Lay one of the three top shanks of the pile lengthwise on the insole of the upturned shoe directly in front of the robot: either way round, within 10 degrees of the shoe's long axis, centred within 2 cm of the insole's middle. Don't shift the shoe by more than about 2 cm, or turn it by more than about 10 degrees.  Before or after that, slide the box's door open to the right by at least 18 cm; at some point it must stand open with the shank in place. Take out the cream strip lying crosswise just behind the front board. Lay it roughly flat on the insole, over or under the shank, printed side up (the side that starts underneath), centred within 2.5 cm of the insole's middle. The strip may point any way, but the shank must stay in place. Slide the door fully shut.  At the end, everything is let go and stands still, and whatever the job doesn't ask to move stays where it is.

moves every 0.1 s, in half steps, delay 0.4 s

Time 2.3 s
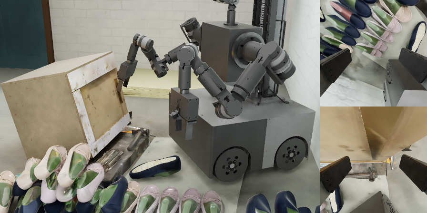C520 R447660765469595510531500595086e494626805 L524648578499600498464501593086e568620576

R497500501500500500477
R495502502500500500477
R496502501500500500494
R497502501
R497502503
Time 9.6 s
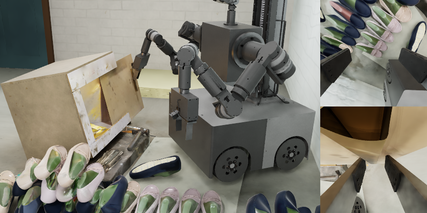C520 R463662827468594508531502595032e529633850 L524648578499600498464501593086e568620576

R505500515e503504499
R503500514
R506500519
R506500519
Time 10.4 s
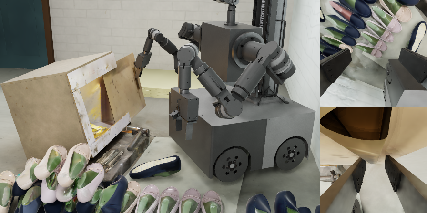C520 R466662836468594508531502595032e536633853 L524648578499600498464501593086e568620576

R505500510
R505500510
R503500510
R503500510
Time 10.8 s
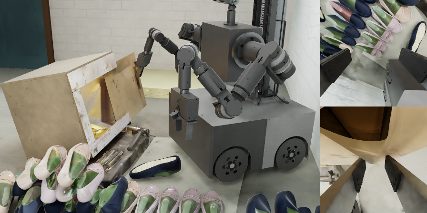C520 R467662839468594508531502595032e538632854 L524648578499600498464501593086e568620576

R504500508
R502500507e496506494
R502500507e496506494
R502500505
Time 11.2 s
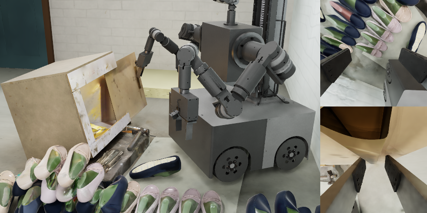C520 R468662841468594508531502595032e539633855 L524648578499600498464501593086e568620576

R501500504
R501500504
R502500505
R502500505
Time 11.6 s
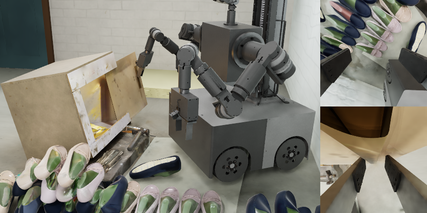C520 R468662843468594509531502595032e540633854 L524648578499600498464501593086e568620576

R501500504
R501500504
R502500505
R502500505
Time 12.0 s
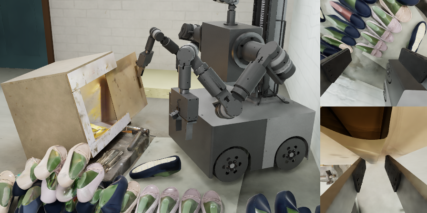C520 R469662843468594508531502595032e540633854 L524648578499600498464501593086e568620576

R501500504
R501500504
R501500504
hold
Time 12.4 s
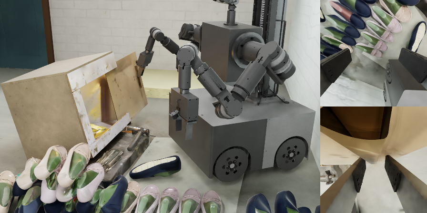C520 R469662844468594508531502595032e541633855 L524648578499600498464501593086e568620576

Re494504494
Re494504494
hold
R524470487500500489479
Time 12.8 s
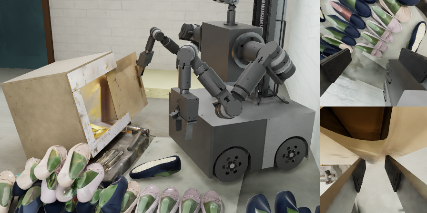C520 R469662845468594508530502595032e541633855 L524648578499600498464501593086e568620576

R546440474495500479479
R526458488498500489493
R501488498
hold
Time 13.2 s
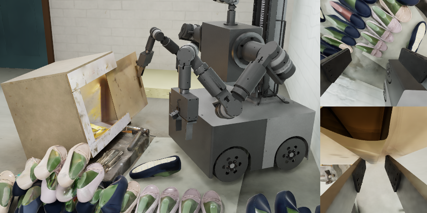C520 R472660843472596508531501595018e539633854 L524648578499600498464501593086e568620576

hold
hold
R497508484496502499500e494504494
R491528442487506495500e483518477
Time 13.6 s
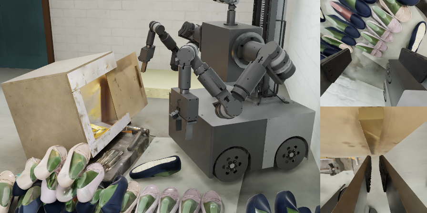C520 R475654842477597507531501595012e532630854 L524648578499600498464501593086e568620576

R485548393478510490500e469530457
R484552362472512488500e459534443
R488544355473510486500e460532439
R495534373479508488500e465524445
R498518418488504493500e479514465
R501506468e490504486
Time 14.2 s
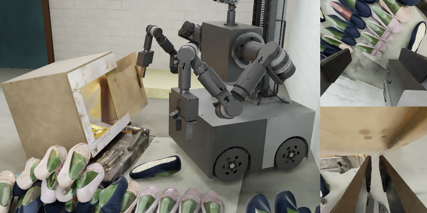C520 R473663822484598494539512591012e527634848 L524648578499600498464501593086e568620576

R499500496
hold
hold
hold
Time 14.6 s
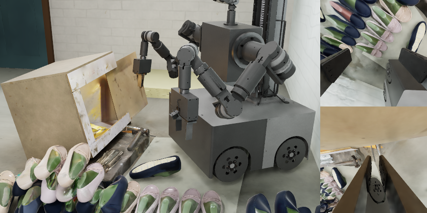C520 R472668803489598484543519588012e522638840 L524648578499600498464501593086e568620576

R500502494e499500497
R495510479497504497500e494502494
R490518458491508495500e490504486
R485526435488510491500e488506479
R483534417485514488500e482506472
R481542400483518488500e482508468
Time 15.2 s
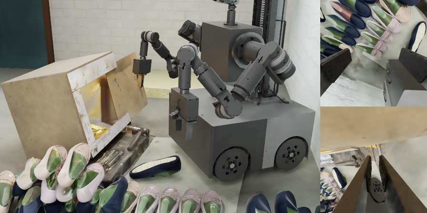C520 R471669802490598484545519587012e521638838 L524648578499600498464501593086e568620576

R482548385482522485500e479508463
R486550374481524481500e478506456
R490554367482526479500e475506451
R494556362484530479500e477504447
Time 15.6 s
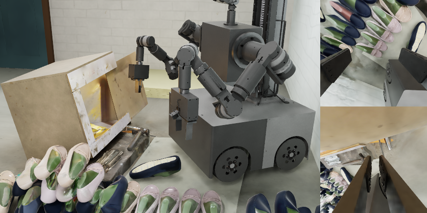C520 R468676784495596474557524579012e518639833 L524648578499600498464501593086e568620576

R496558358487534478500e474502442
R500560360489534477500e474498437
R500562364491536478500e474496435
R500562370494538481500e479494435
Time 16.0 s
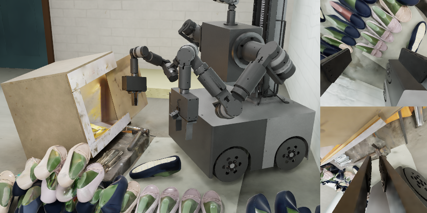C520 R465688755503592461576523561012e513640822 L524648578499600498464501593086e568620576

R499558379495538483500e481492434
R496554388495538485500e483490434
R491552401496538488500e487488436
R485546412496536492500e489486436
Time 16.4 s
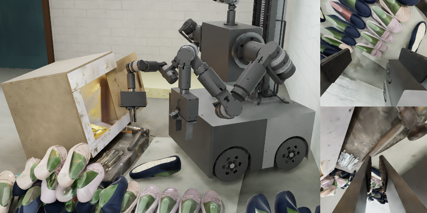C520 R465702725506589454593511534012e508640809 L524648578499600498464501593086e568620576

R477540422497536497500e492484440
R471530432496534499500e493484442
R468520442494530500500e496484447
R464514451493526502500e498484453
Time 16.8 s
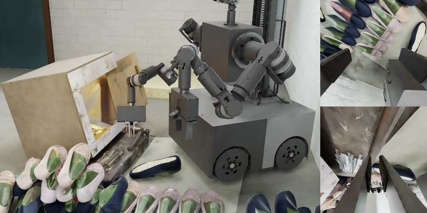C520 R463714703500587450600502504012e505637795 L524648578499600498464501593086e568620576

R464506457494522504500e500486458
R466500464494520504500e501488467
R472498473494516504500e501490475
R479496482494510504500e502494484
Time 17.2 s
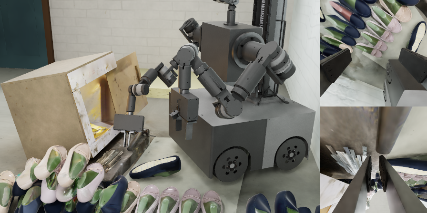C520 R455719691488585448598501479012e503634784 L524648578499600498464501593086e568620576

R489496490497504503500e501496492
R497498497e499498496
hold
hold
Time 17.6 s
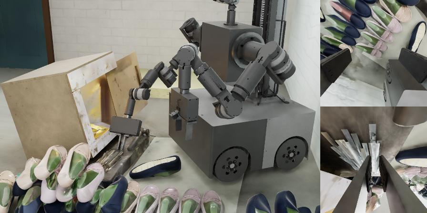C520 R449719685479582447594503467012e504632777 L524648578499600498464501593086e568620576

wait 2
R499502497
R499504497
R501504498
R501504498
R499504497
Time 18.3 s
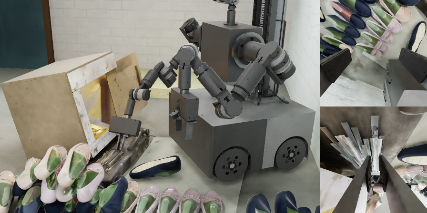C520 R449719684478582447594504466012e504632776 L524648578499600498464501593086e568620576

R499504496
R501504496501502498500
R501504498
R499504497
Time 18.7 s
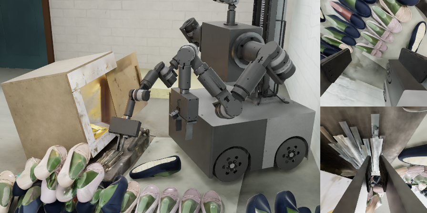C520 R449720684478582447594504466012e504631775 L524648578499600498464501593086e568620576

R499504497
R499502497
R501502498
hold
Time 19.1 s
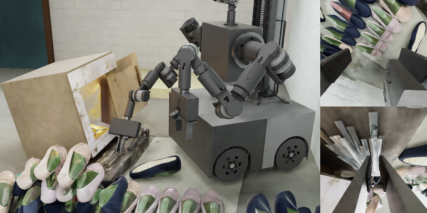C520 R449721683478582447594503466012e505631773 L524648578499600498464501593086e568620576

hold
hold
hold
R501502498
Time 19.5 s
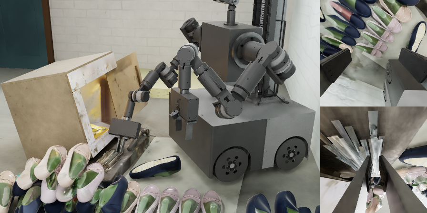C520 R449721683478582447594503466012e506631771 L524648578499600498464501593086e568620576

R498504499
R501504498
R500504500
R500504500
R501506498
R501506498
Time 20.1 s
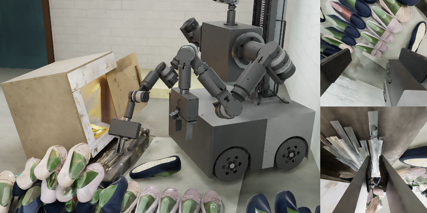C520 R449722683478582447594503466012e506631771 L524648578499600498464501593086e568620576

R501504498
R500504500
R500504500
R500500500
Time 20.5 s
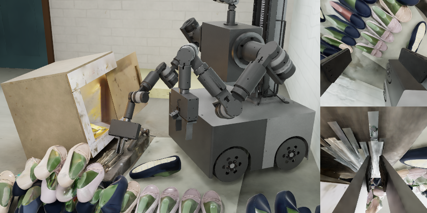C520 R448723683478582447594503466012e507631769 L524648578499600498464501593086e568620576

R500500500
hold
hold
hold
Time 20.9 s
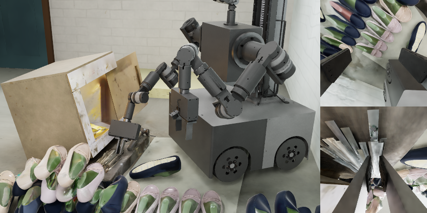C520 R448723682478582447594503466012e507631768 L524648578499600498464501593086e568620576

hold
hold
R500500500500500500488
R500500500500500500488
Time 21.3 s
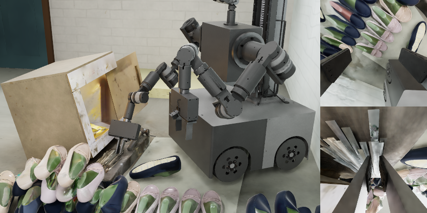C520 R448723683478582447594503466012e507631768 L524648578499600498464501593086e568620576

R500500500500500500494
R500500500500500500494
R500500500500500500494
hold
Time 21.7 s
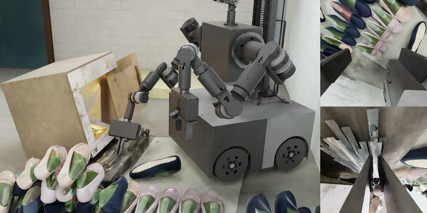C520 R448723682478582447594503466007e506631770 L524648578499600498464501593086e568620576

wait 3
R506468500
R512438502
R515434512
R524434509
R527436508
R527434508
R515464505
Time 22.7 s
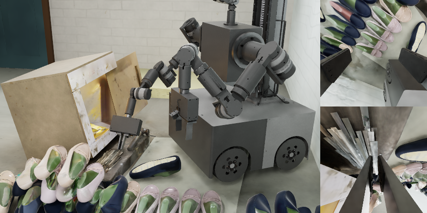C520 R452713682479582447594502466000e502631779 L524648578499600498464501593086e568620576

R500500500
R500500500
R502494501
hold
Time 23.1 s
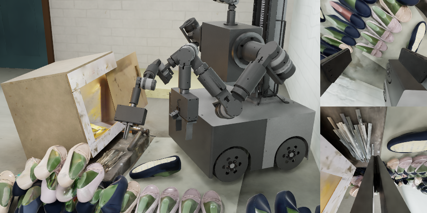C520 R457700683478581446594503466000e499630787 L524648578499600498464501593086e568620576

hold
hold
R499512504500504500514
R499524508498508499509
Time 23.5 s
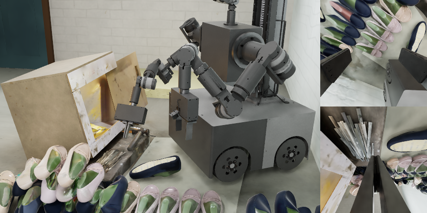C520 R457701683478582446594503466000e499630787 L524648578499600498464501593086e568620576

R500526511499508497500
R498526510501508498500
R498526510500508500500
R499524508500508500500
R500516506
